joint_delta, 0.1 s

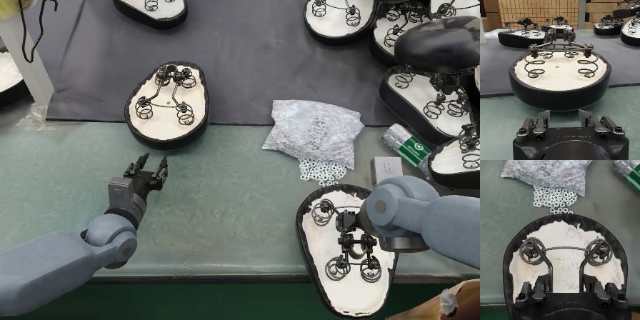R joints -118 -54 61 101 151 -19 30, 541 -217 125, 34 3 -94, 9 -100 0, 51. L joints 3 -46 63 -75 -83 -13 -30, 723 251 40, 93 -5 -38, -5 -100 0, 45. Camera 137 -25 944, 55 6 -83, 11 -99 0

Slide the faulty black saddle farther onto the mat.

R492498499498495507497460 L498492499515498500507499
